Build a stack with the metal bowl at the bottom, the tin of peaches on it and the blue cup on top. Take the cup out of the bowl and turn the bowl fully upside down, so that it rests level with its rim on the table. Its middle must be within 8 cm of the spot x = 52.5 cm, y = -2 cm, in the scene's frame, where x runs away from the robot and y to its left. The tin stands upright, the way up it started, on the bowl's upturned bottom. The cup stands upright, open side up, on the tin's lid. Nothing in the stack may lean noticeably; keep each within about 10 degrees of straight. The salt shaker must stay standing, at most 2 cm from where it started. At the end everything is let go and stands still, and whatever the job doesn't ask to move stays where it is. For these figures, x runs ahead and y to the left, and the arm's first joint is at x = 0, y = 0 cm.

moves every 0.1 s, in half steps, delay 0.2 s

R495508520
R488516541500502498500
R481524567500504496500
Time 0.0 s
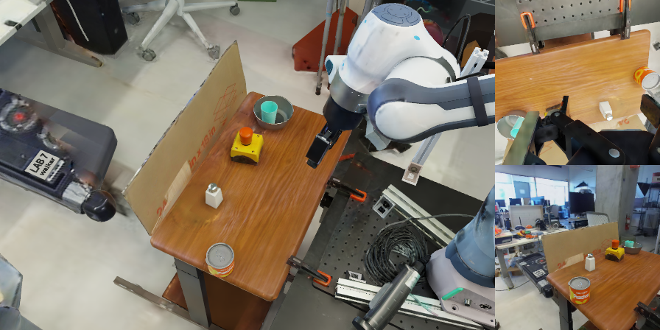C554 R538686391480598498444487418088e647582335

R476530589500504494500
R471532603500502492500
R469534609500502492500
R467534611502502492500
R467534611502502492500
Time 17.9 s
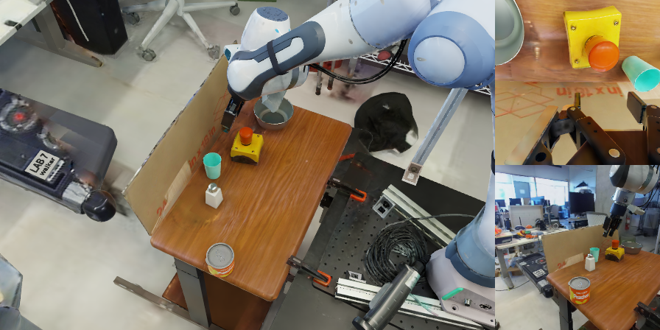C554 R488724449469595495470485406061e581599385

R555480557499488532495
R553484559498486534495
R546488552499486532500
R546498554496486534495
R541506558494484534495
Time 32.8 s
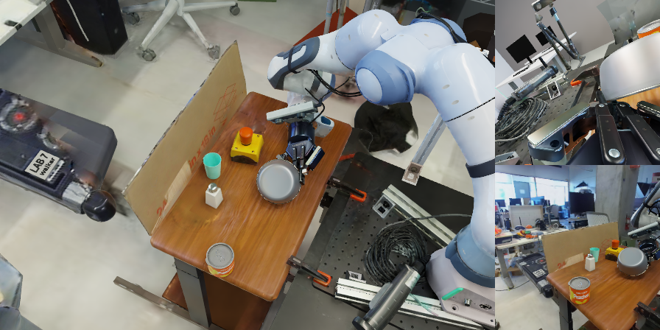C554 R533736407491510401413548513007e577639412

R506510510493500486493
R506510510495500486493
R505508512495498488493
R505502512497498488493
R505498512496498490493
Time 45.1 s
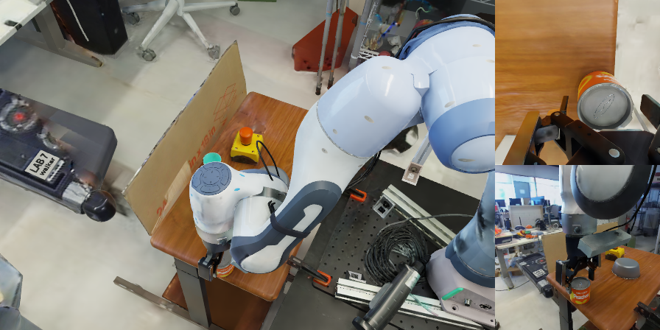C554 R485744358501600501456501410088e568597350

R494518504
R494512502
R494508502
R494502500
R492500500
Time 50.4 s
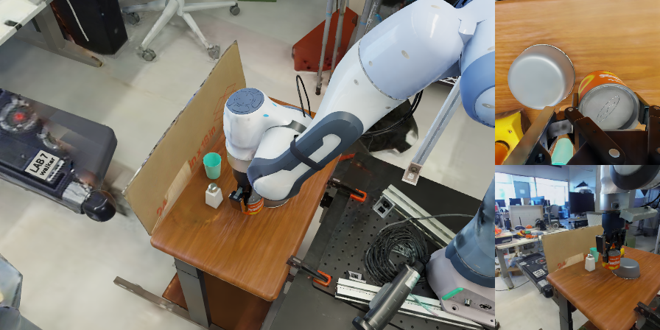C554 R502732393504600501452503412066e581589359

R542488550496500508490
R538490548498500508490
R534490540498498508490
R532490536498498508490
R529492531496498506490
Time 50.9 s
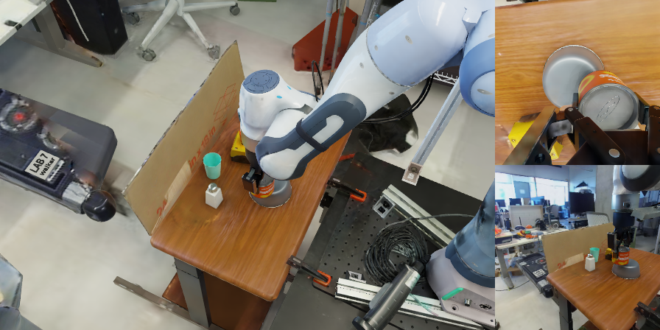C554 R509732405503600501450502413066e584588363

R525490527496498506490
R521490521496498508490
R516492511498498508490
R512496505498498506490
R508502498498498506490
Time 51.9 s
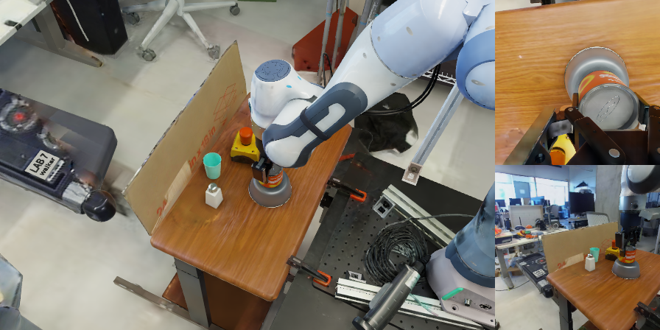C554 R515733413503600501449502414066e585588365

R502508498498498506490
R500504498498498506490
R500500500498498506490
R500500500498498506490
R500500500498498506490
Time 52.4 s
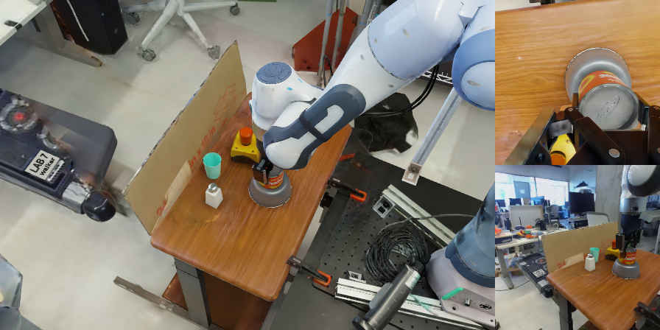C554 R515734413503600501449502414066e584589366

R500500498498498506490
hold
R500498494
R500498494
R500498494
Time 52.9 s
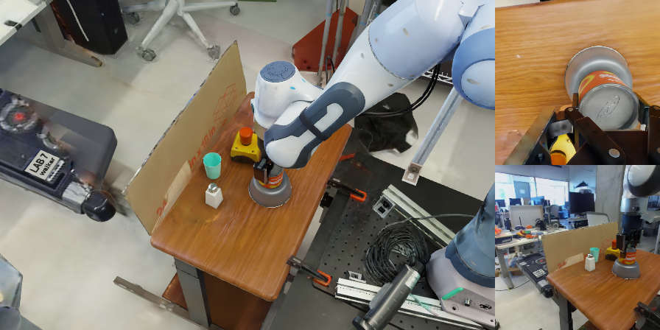C554 R515735414501600500450500413066e584589366

R502498494
R502498496
R502498498
hold
hold
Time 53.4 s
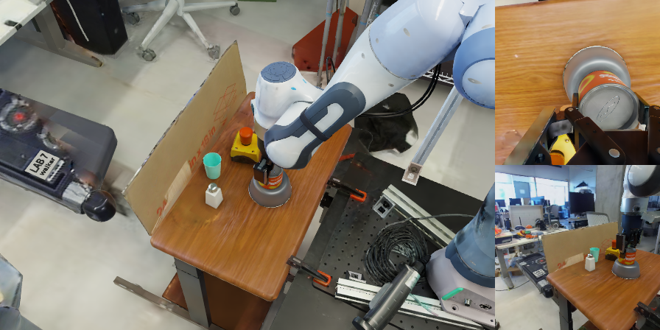C554 R515735413500600500450500413066e584588366

hold
R502498500500500500523
R502498500500500500523
R500498502500500500523
R500498502500500500516
R500498502500500500508
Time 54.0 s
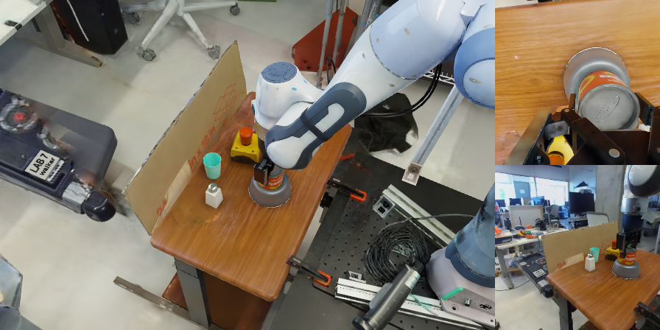C554 R515735413500600499450500413076e585588366

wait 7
R498476500
R498454502
R474422509
R451400518
R427418527500500498495
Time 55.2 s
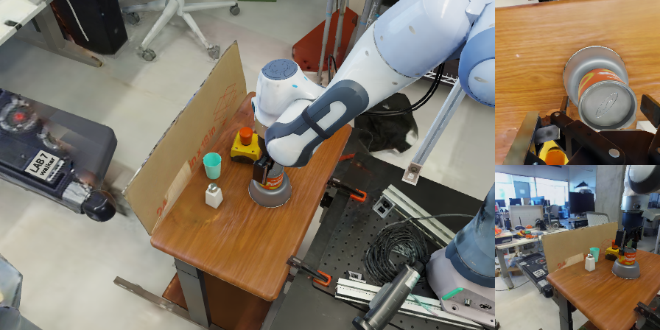C554 R515732413500600499450499413088e586587365

R410446532502500496495
R404480534
R425504525502502494500
R419520528502502494500
R413524530502504494500
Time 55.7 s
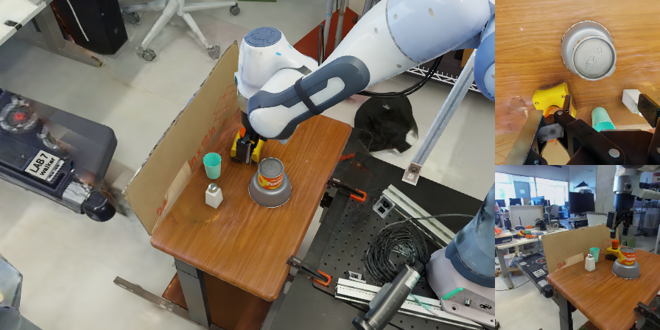C554 R503717417498600499451498413083e588586364

R398522535502504494500
R417520526500504494500
R417530526500504494493
R421536524500504494493
R423540524500504494495
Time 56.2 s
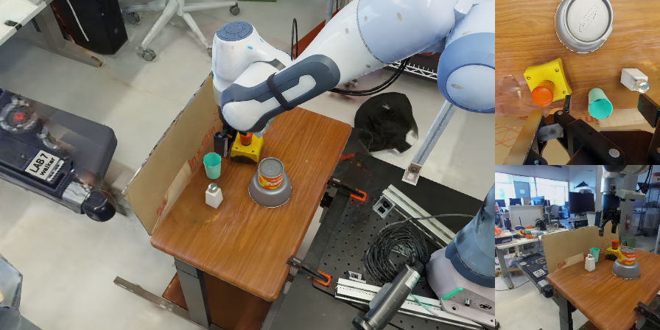C554 R491717421498600499452498412082e579592368

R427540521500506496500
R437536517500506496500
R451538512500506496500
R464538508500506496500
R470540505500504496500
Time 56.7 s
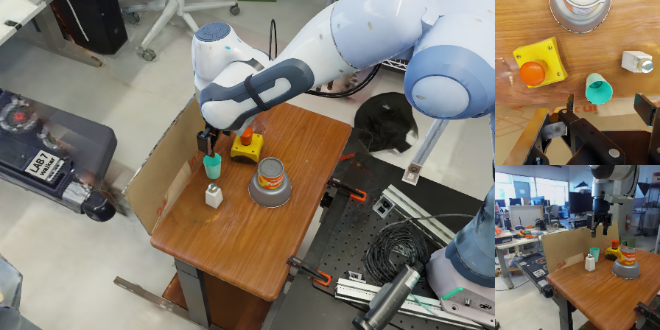C554 R481720425499600499452499412076e572598371

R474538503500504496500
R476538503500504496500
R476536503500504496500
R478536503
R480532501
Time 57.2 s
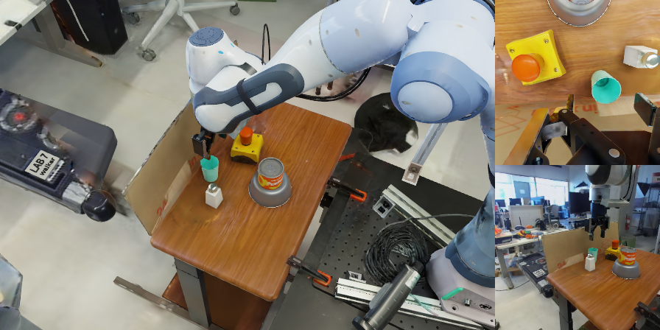C554 R478724426499600499452499412076e569602372

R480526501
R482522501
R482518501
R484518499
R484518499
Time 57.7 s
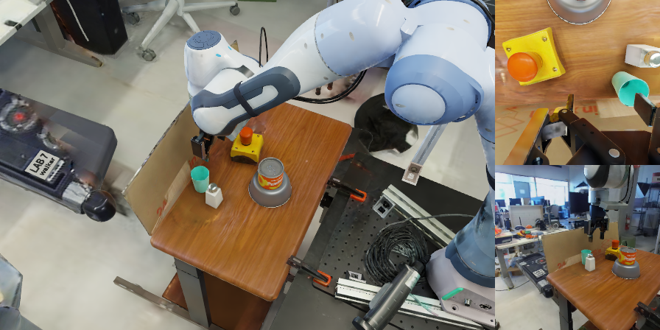C554 R478726426500600499452499412076e567603373

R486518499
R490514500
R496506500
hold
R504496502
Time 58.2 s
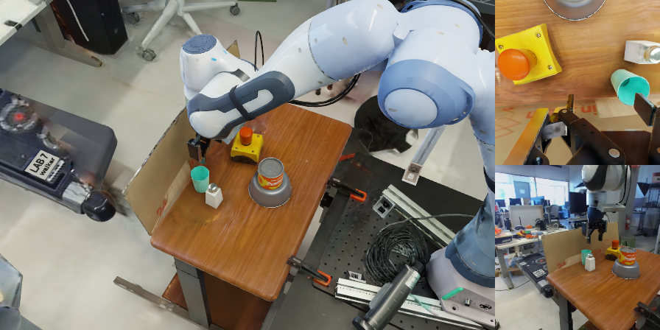C554 R476729426500600499451499413076e566605373

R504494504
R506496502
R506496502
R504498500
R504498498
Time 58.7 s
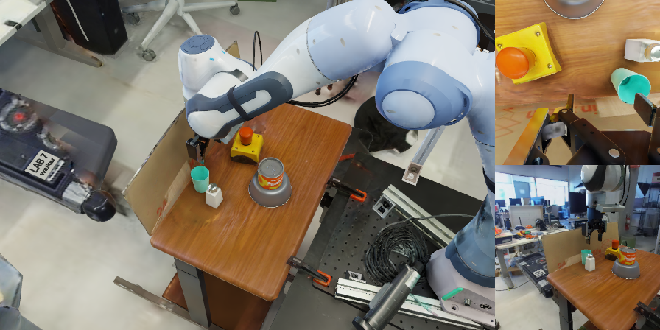C554 R475729426501600499450499413076e565606373

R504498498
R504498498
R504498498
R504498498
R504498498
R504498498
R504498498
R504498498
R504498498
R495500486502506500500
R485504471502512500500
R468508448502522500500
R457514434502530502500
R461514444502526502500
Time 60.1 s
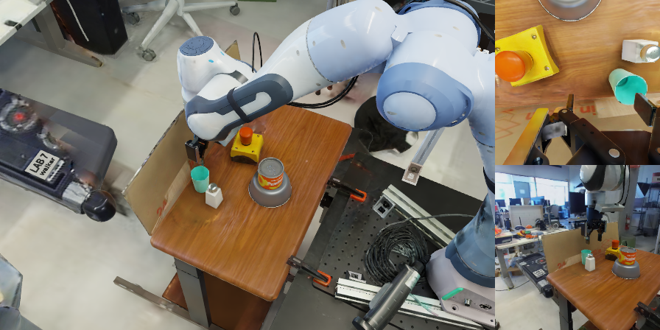C554 R475729424501600499448500415076e565606372

R468532460500520502500
R475548481500514502500
R480552497500512502500
R482556505500508504500
R480554507500506506500
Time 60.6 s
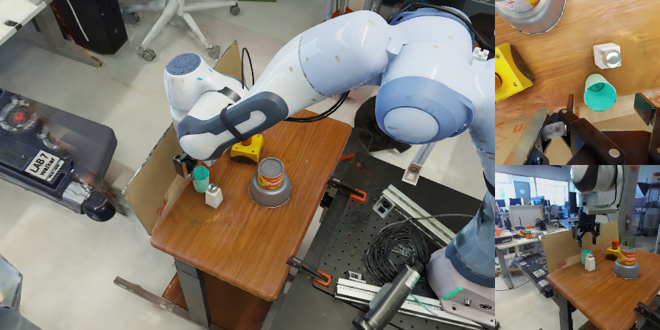C554 R470731413502600499438501421076e562606368

R478550507500504506500
R478544507500504506500
R478538505500504506500
R478536507500504506500
R478534507500504506500
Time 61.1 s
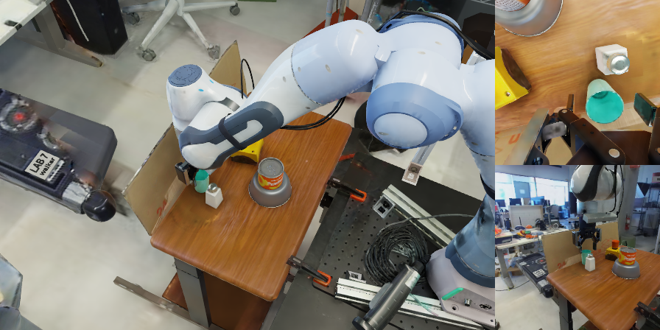C554 R471737413503600500437501422076e560609368

R480536507500504506500
R480534509500504506500
R480528507500504504500
R480524507
R478518507500504506500
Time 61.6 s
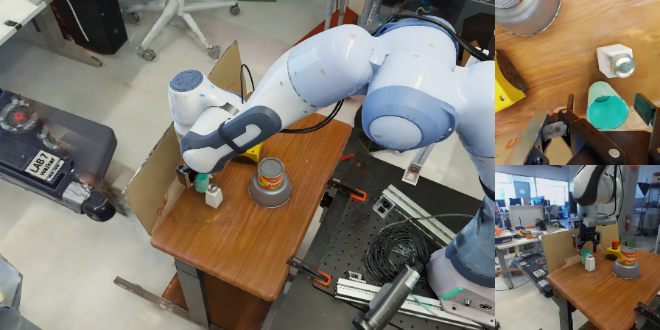C554 R471741414502600500437502422076e559611369

R476516507500504506500
R476516507500504506500
R478516505500504506500
R480516505
R484512505
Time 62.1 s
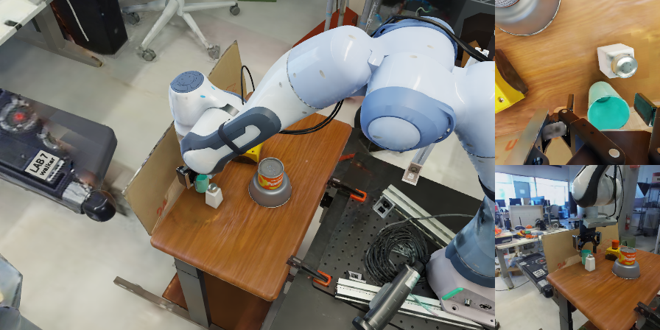C554 R471742414502600500436501423076e559611369

R490508504
R494502502
hold
hold
R502496500
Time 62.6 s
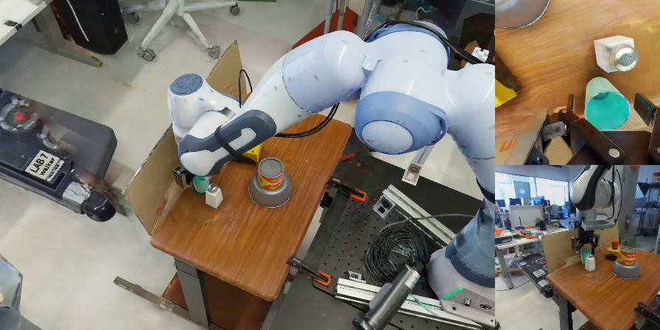C554 R468744415500600500436500424076e557614369

R504498498
R504498498
R504498498
R504498498
R504498498
R504498498
R504498498
R504498498
R504498498
R504498498
R504498498
R504498498
R504498498498500498460
R504498498498500498460
R504498498498500498460
R502498500500500500460
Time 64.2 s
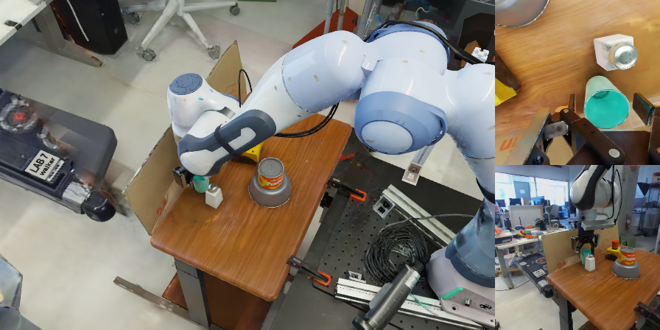C554 R468744415500600500436500424069e557614369

R500498500500500500460
R500498500500498500460
R500498500500498500460
R500498500500498500460
hold
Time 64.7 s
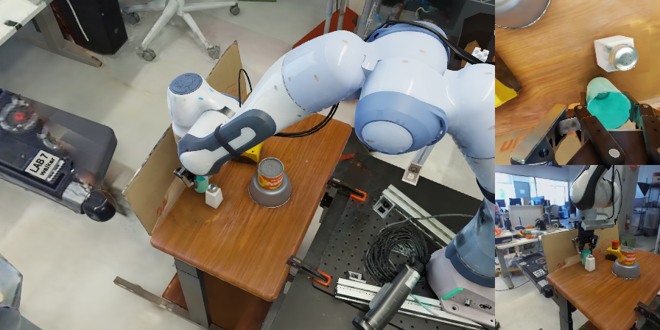C554 R468744415500600500436500424049e557614369

hold
hold
hold
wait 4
R500476500
R500452500
